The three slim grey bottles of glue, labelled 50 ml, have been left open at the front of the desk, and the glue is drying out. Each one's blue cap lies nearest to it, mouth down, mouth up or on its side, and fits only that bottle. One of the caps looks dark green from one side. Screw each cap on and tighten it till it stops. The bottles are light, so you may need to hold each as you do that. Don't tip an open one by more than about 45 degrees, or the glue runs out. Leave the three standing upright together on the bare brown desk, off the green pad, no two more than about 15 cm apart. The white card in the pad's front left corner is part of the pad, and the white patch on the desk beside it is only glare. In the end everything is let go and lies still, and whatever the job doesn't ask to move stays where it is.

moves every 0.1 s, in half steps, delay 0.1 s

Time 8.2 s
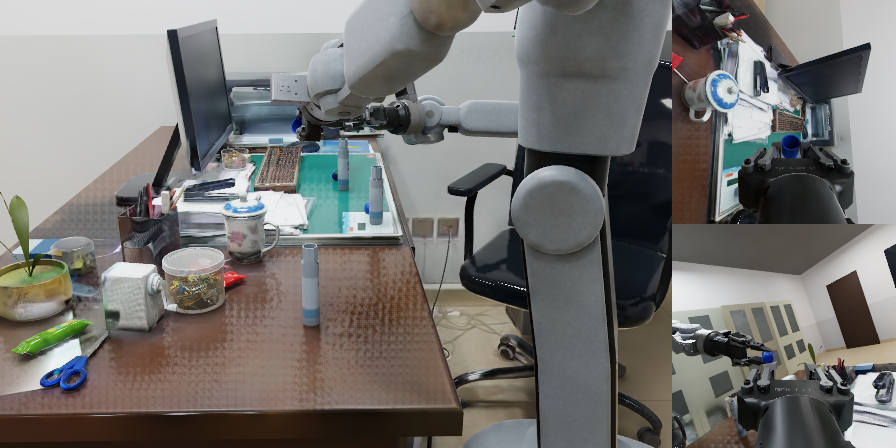C519 R490558570426491434435534568043e636569613 L477557547475539589501408540027e530487405

R496498495 L507504544504504489490
R498500496499498502500 L507506535505504491490
R498500496 L511504537506504490490e465504528
L508506533505504491490e472512523
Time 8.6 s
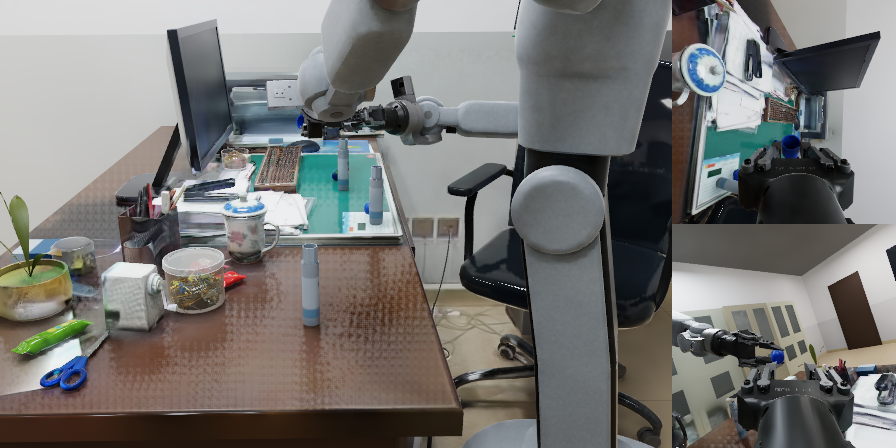C519 R490558570426490433434534567043e635570613 L479557557481536591493407536027e516480414

L507504527504504493490
L507502523502502492490
L507500520503502495490
L505502515503502495490
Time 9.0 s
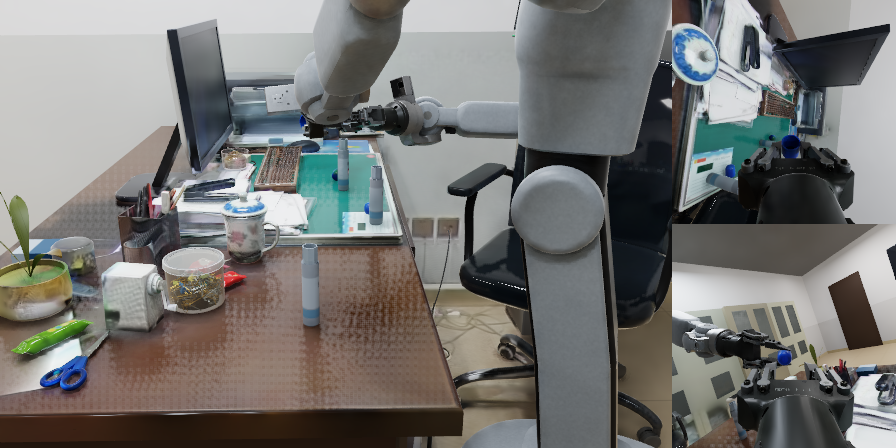C519 R490558569426490433434534567043e634570612 L480558562485535593489406533027e512482418

L505502512
R498500499 L503500511502500497490
L505500512
L504502509502502497490
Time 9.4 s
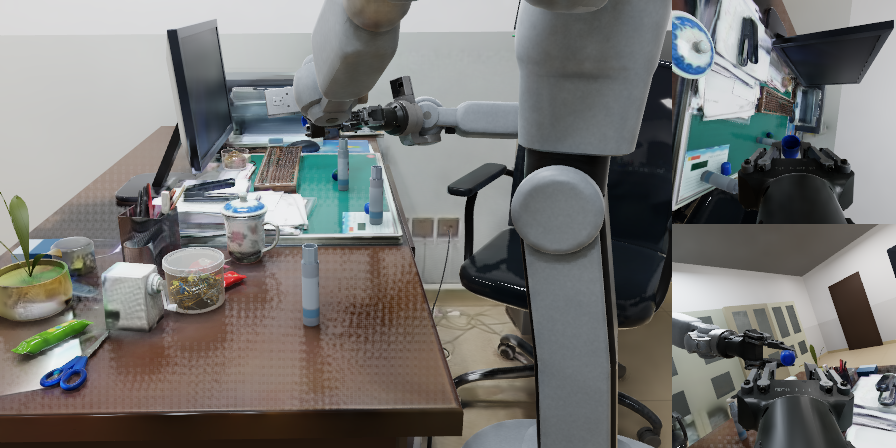C519 R489558569427489433434534567043e634570612 L481558565486534593487406532027e511486418

L503500506
hold
hold
hold
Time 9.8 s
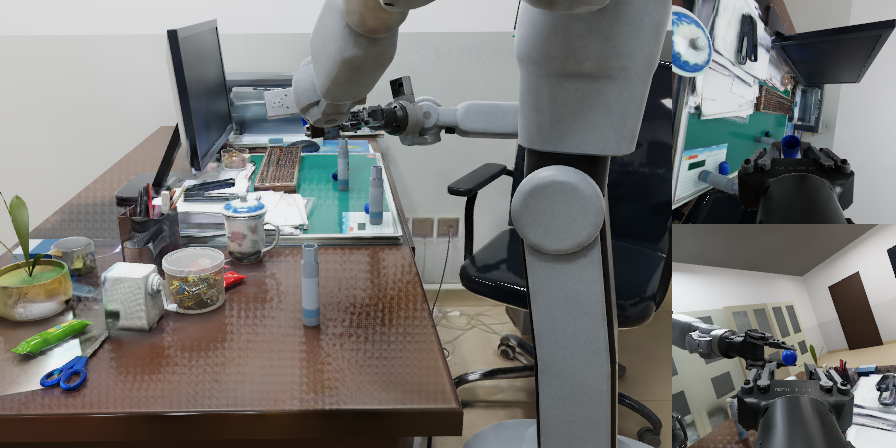C519 R489558569427489433434534567043e634570612 L481558566487533593487406531027e511488418

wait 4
R486498485
R471494471497498501500
R466490468
R465494470
